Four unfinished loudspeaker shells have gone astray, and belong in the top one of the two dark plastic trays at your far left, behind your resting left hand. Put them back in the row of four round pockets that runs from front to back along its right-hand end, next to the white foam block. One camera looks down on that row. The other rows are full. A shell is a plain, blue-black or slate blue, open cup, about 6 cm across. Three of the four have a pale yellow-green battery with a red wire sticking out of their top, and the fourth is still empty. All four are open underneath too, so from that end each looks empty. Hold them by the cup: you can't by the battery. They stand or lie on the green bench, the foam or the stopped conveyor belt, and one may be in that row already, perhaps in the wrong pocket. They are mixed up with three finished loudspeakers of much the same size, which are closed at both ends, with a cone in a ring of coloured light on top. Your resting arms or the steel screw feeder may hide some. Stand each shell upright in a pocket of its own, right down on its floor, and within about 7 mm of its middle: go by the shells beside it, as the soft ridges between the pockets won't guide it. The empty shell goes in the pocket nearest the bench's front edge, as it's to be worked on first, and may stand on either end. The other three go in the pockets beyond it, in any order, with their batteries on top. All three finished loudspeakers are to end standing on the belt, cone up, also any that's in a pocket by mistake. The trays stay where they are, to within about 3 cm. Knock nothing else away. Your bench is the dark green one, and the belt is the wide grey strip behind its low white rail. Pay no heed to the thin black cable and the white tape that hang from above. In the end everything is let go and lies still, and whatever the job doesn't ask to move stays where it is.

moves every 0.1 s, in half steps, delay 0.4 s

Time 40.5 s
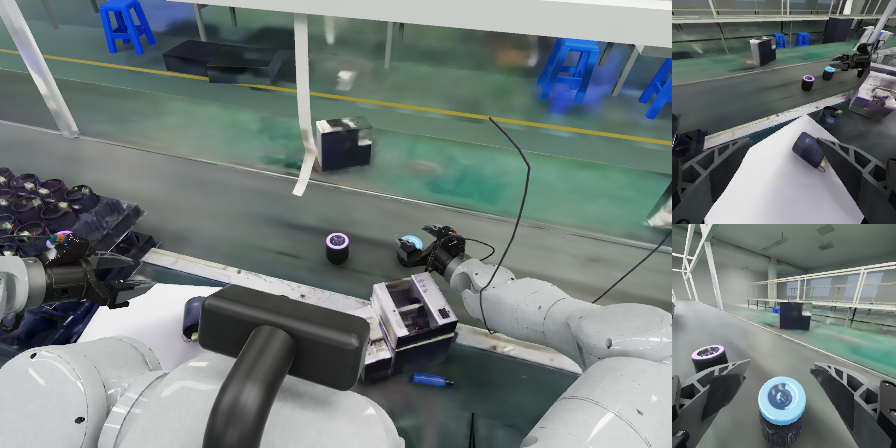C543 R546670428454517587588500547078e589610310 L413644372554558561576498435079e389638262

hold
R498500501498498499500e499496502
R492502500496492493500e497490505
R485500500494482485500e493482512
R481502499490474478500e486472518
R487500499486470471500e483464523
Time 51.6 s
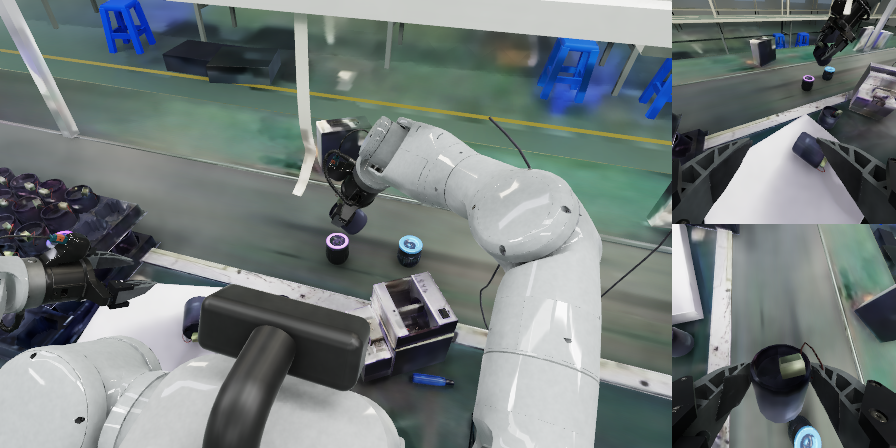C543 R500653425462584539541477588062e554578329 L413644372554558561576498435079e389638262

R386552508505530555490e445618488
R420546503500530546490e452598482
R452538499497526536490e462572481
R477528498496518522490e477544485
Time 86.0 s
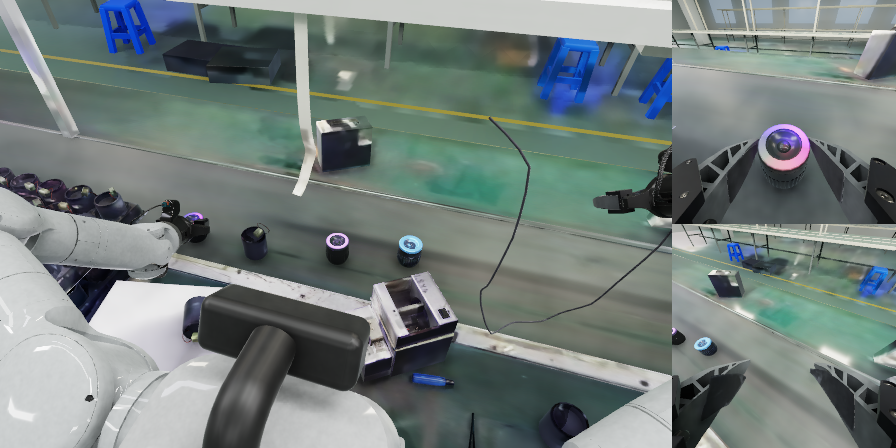C543 R635624402483564575597500522078e597577294 L407681450503548588600500497058e388589343

L500510494
L500510494
L500510494496502501522
L500510494496502501522
L499506496498500501517
L501496502
L501496502
L501496502
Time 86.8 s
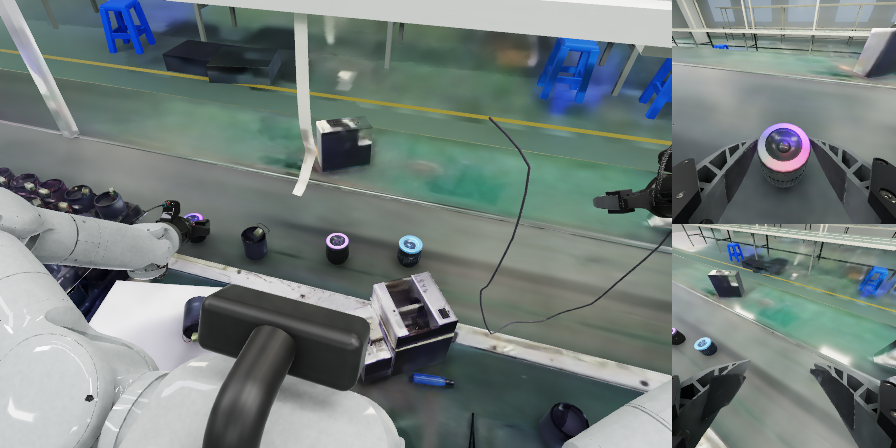C543 R635624402483564575597500522078e597577294 L407682449503549587600500496061e388589343

L501496502
L501470502
L500442500
L499434502
L501440502
L500466500
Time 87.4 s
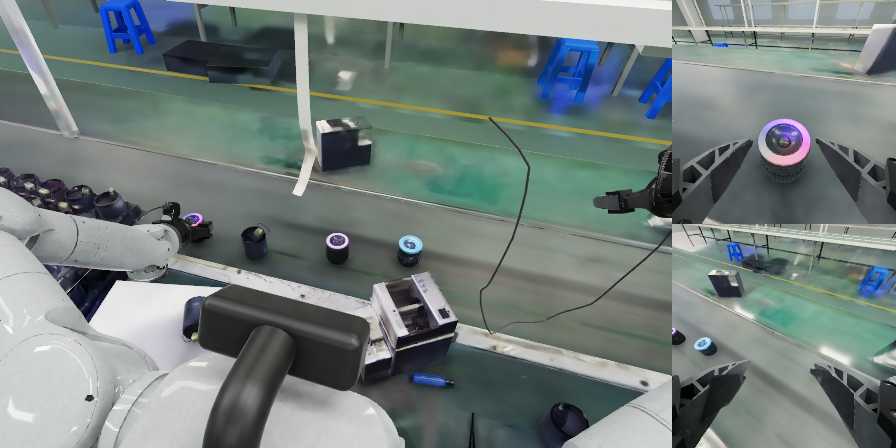C543 R635624402483564575597500522078e597577294 L407683448503550586600500496078e388590343

L500488500
L498504499
L498504499
hold
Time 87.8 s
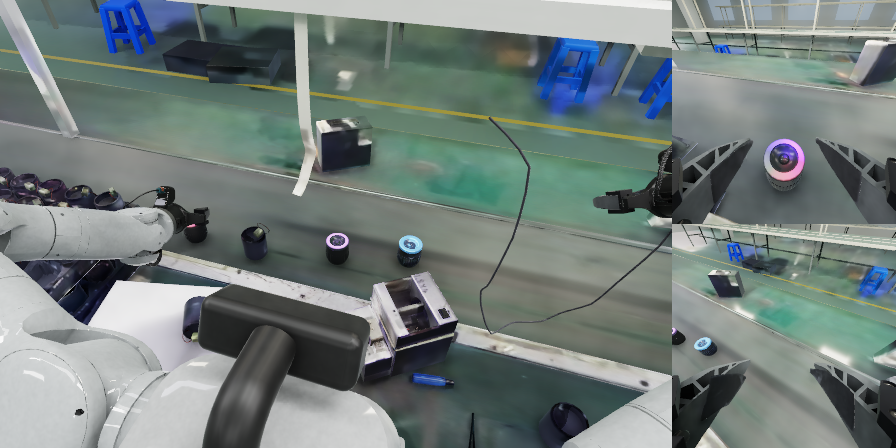C543 R635624402483564575597500522078e597577294 L407671449503550587600500496078e383585336

hold
hold
L513494501501506504500e502494501
L551476503505524511500e512478507
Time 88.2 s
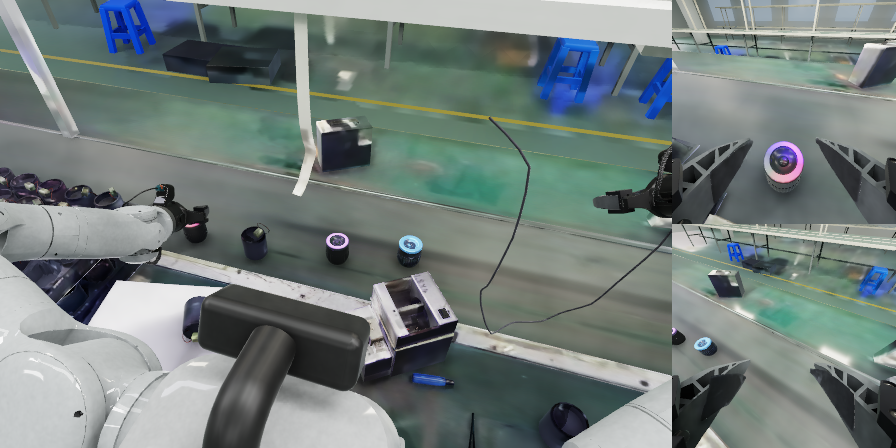C543 R635624402483564575597500522078e597577294 L407670449503550587600500496078e383584336

L598452500508548521500e524454512
L625438487510566530500e534434511
L626438462509578539500e543416505
L606452432503582549500e548404493
L562464407499580556500e552398478
L514476391493572560500e554398461
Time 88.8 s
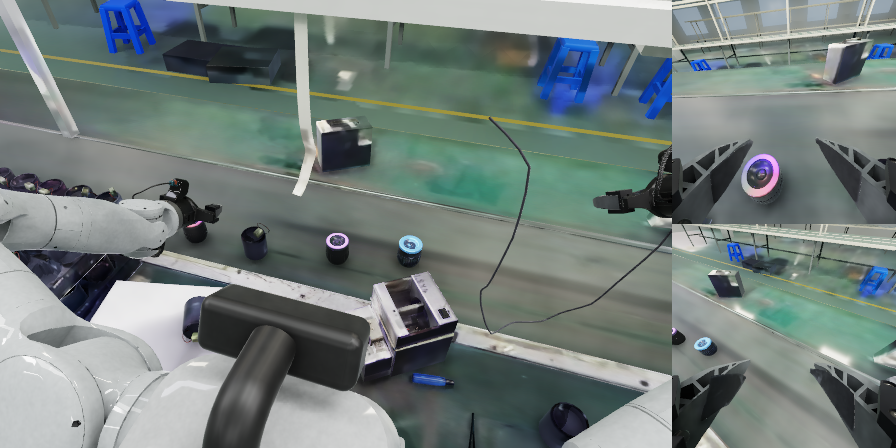C543 R635624402483564575597500522078e597577294 L421664448520548586595512472078e387578337

L461484386488558563500e552404448
L426484389485546560500e548416441
L411482402485532552500e542432441
L419482425488520539500e532452450
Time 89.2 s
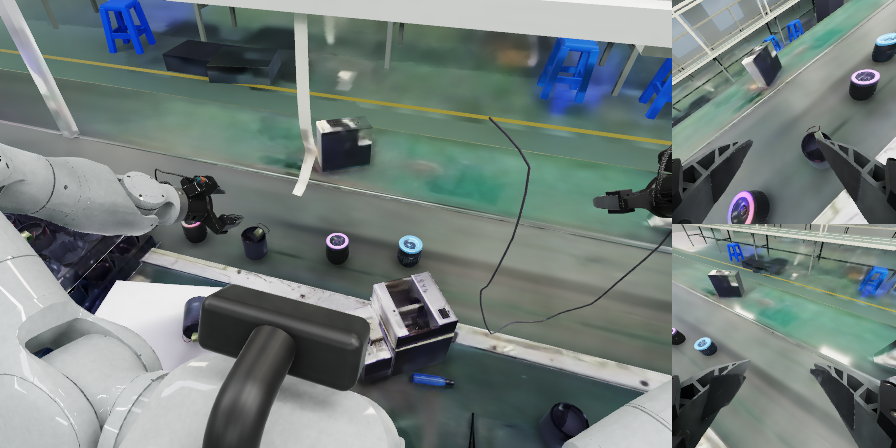C543 R635624402483564575597500522078e597577294 L440655432547561564552541425078e397559335

L450486453492510523500e518472468
L480494481496502507500e507490486
L496498495
hold
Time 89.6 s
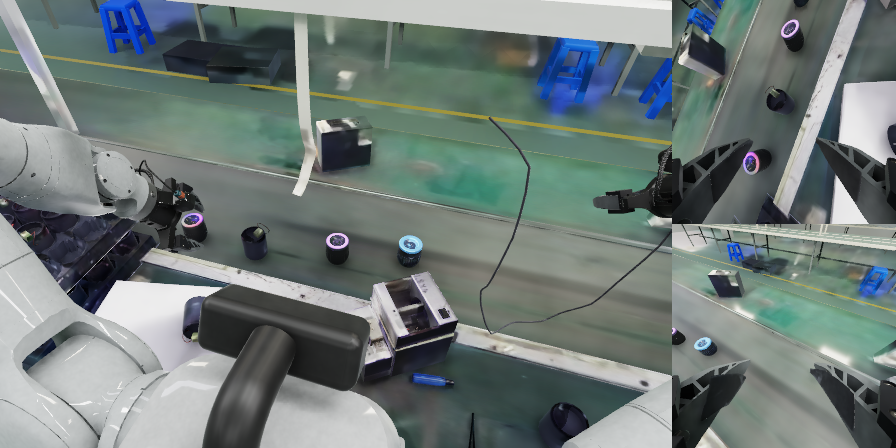C543 R635624402483564575597500522078e597577294 L426653410534584543507543410078e406544325

hold
hold
L509500494501506502500e504498499
L525504479497518511500e518490499
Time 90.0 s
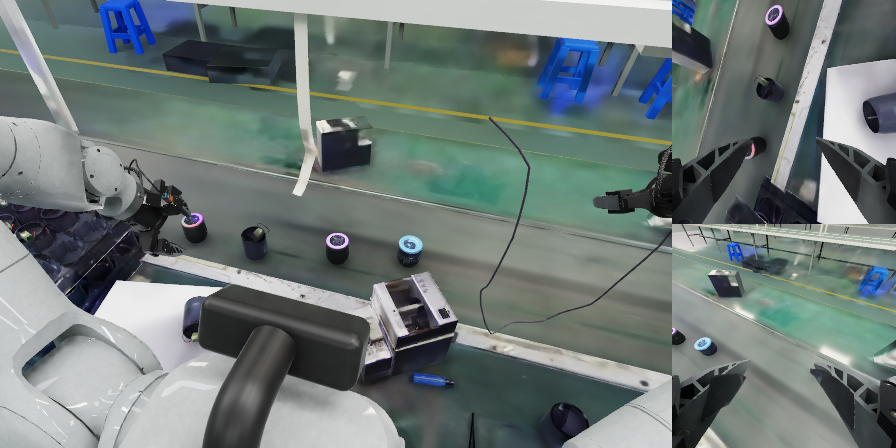C543 R635624402483564575597500522078e597577294 L421652406529587540502541409078e408541321

L548512456494536524500e535482499
L563520435490552534500e551476498
L565526418486562541500e564474499
L555530404485570550500e576474496
L543532397486576554500e581476494
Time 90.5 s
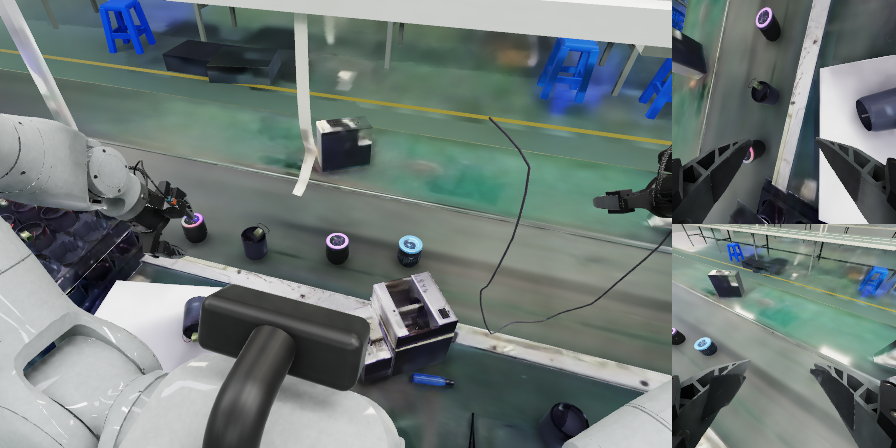C543 R635624402483564575597500522078e597577294 L424652403527589536490540409078e411539321

L526532398484578554500e583482492
L509530404483576552500e581488493
L496524418484570548500e575492492
L490518432486558541500e564496493
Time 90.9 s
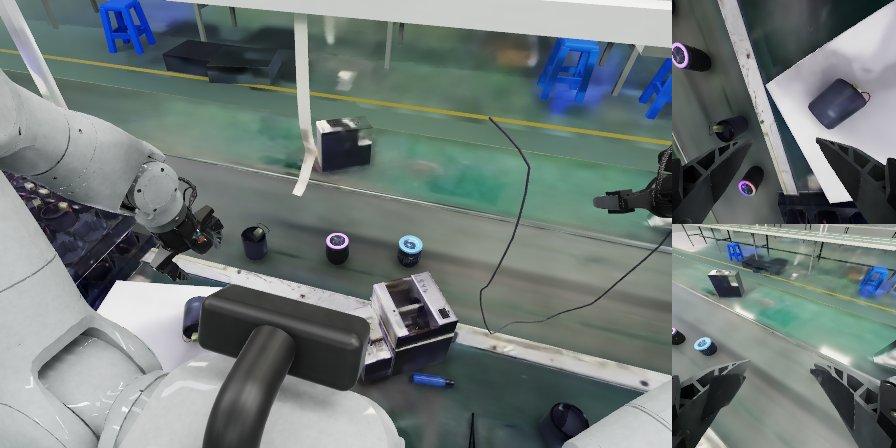C543 R635624402483564575597500522078e597577294 L434656389512597521446524419078e422535321

L489512451489544530500e548498493
L492508469493528519500e528500497
L498504486496510507500e512500499
L501502496
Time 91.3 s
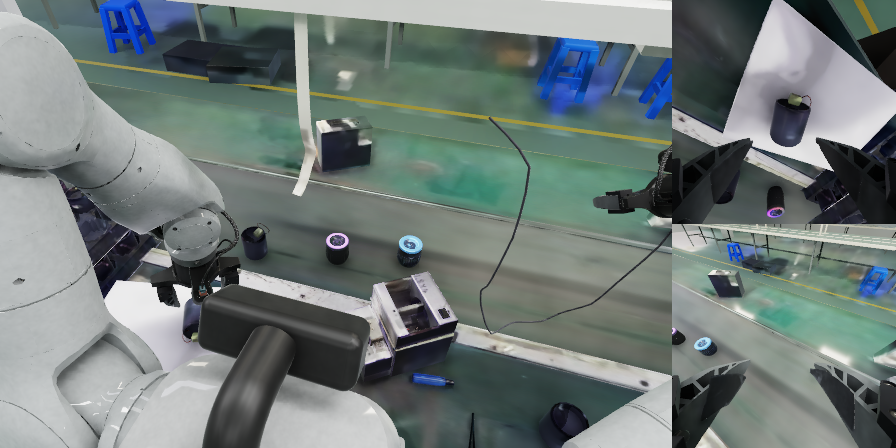C543 R635624402483564575597500522078e597577294 L435662369479597511408484465078e439532319

hold
hold
hold
L499512498
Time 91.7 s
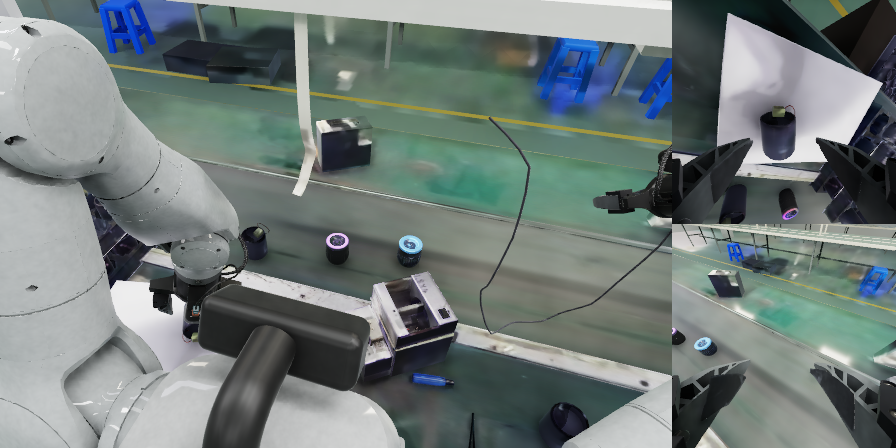C543 R635624402483564575597500522078e597577294 L434663364470595512406472481078e445532318

L499524498500498500500
L501528496500496500500
L501520496
L500516500
L499518502
L496518501
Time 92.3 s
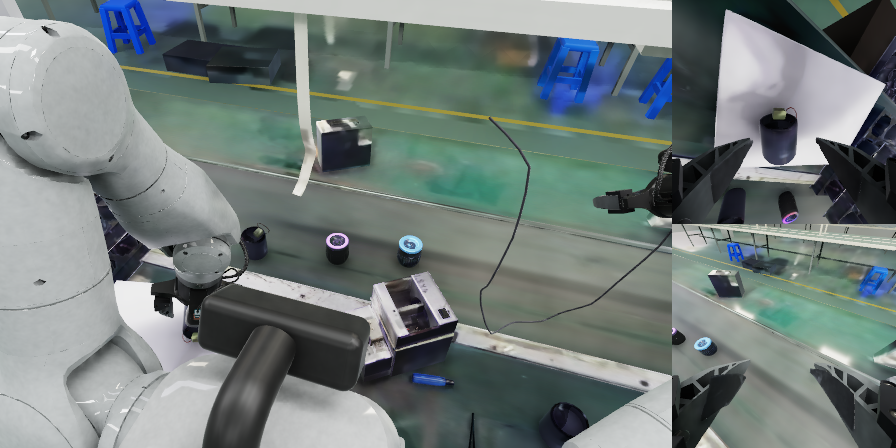C543 R635624402483564575597500522078e597577294 L434666364469595511406472480078e446533321

L496516501
L496516501
L498514501
L498512501
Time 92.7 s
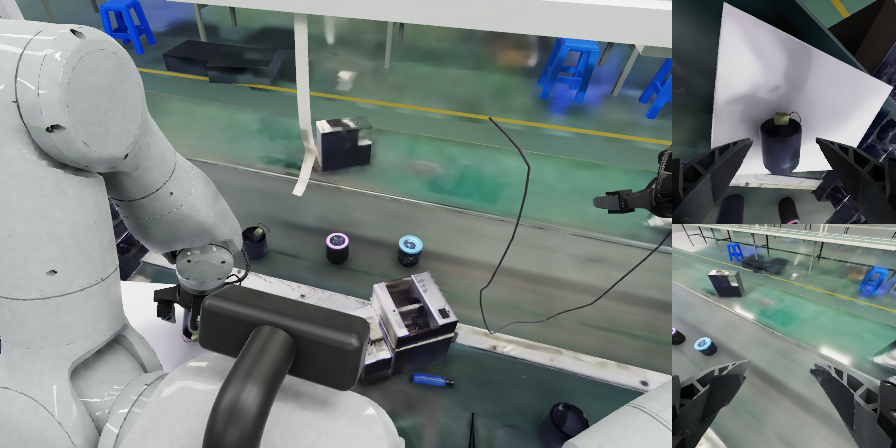C543 R635624402483564575597500522078e597577294 L434669363469595511406472480078e447534325

L499512502
L499510502
L499510502
L499508502
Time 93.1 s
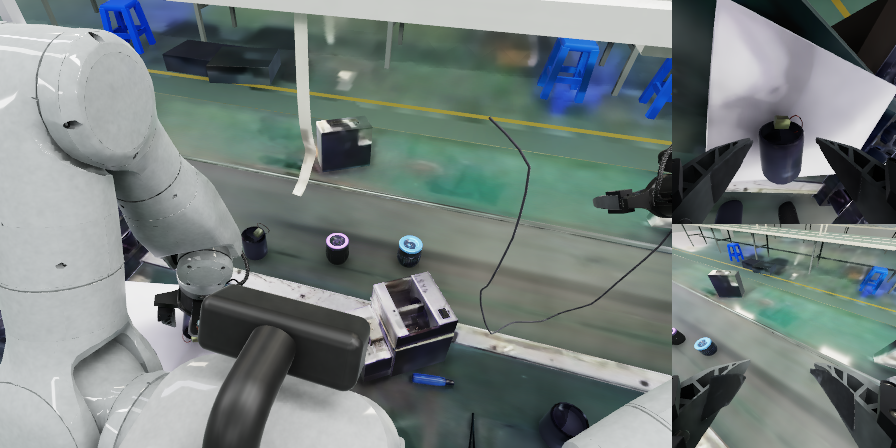C543 R635624402483564575597500522078e597577294 L433672363469595511406472480078e447536328

L498508501
L498506501
L498506501
L499506502
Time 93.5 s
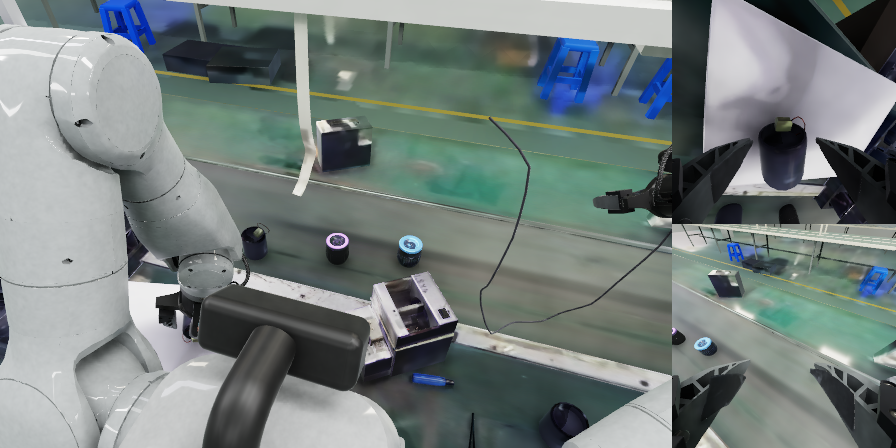C543 R635624402483564575597500522078e597577294 L433674364469595511406472480078e448537330

L499506502
L499506502
L499508502
L499508502
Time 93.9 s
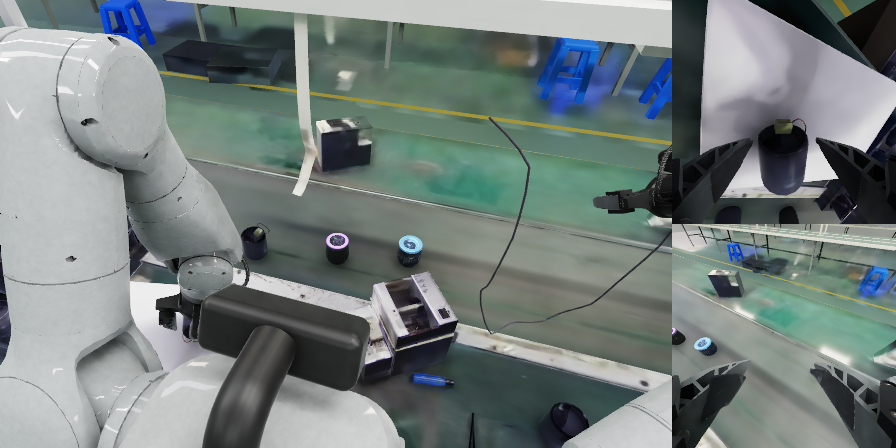C543 R635624402483564575597500522078e597577294 L432675363469595511406472480078e448538331

L498506501
L498506501
L498506501
L499504502500500500460
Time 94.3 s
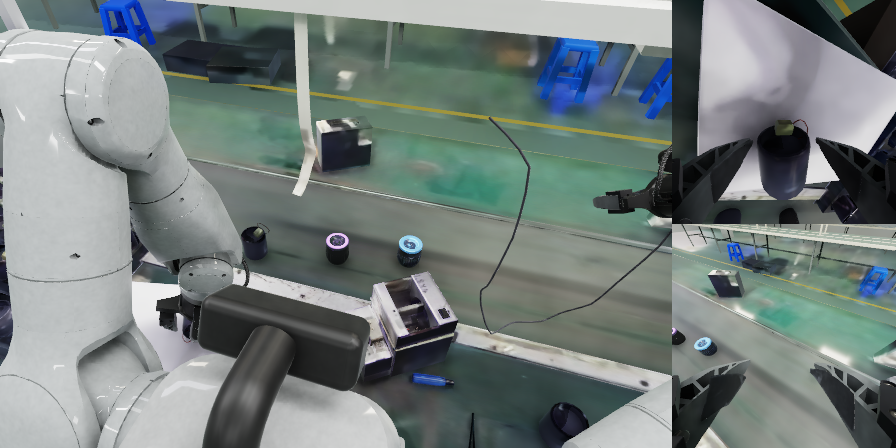C543 R635624402483564575597500522078e597577294 L432677364469595511406472480078e448539332

L499502502500500500460
L501500502502500499460
L500500500502498499460
L500500500499498498460
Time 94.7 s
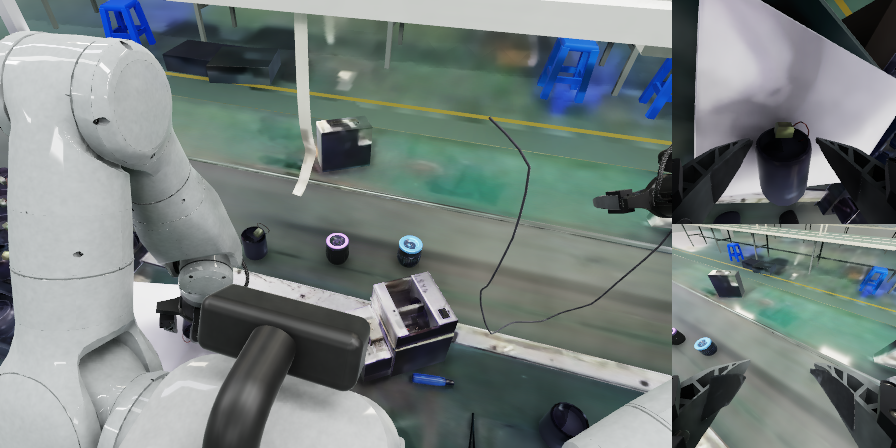C543 R635624402483564575597500522078e597577294 L432678364469595511406472480078e448540333

L500500500499500498460
hold
hold
hold
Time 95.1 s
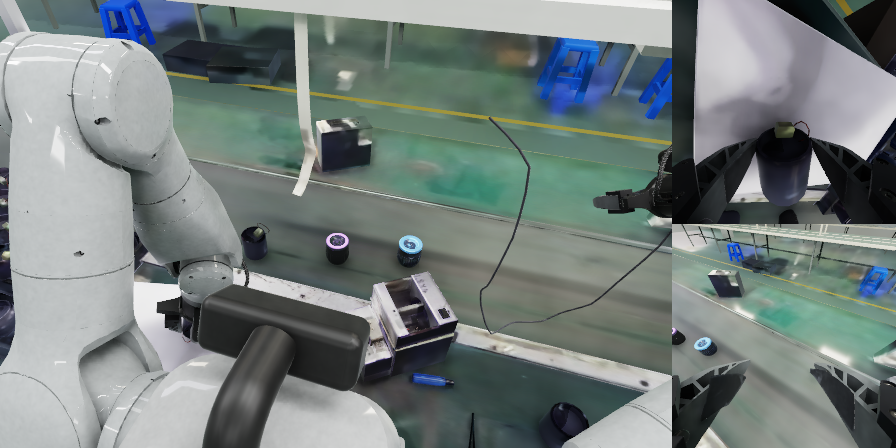C543 R635624402483564575597500522078e597577294 L432678364470595511406472479061e448540334

hold
L500482500
L500464500
L499446502
L499436502
L499460504
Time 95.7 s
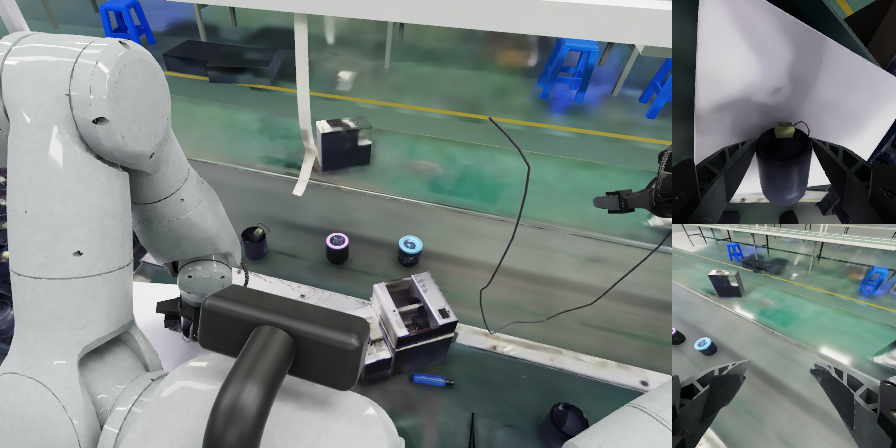C543 R635624402483564575597500522078e597577294 L432677364470595511406473479061e447539332

L499486504
hold
hold
hold
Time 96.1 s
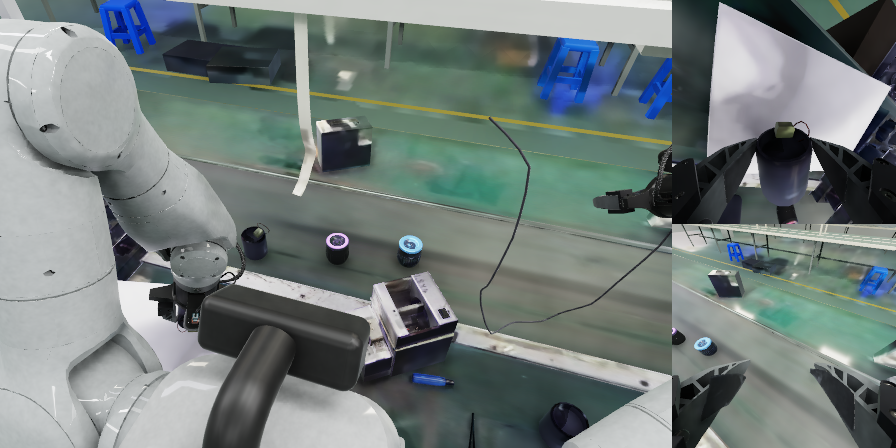C543 R635624402483564575597500522078e597577294 L432668364470595511406473479061e445534323

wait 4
L499498504501496498490e498498499
L501486520508486492490e485494490
L506470546519474478490e462488475
L505452571528462465490e442486462
L498432592535450455490e424486450
L490410606541442445490e408492438
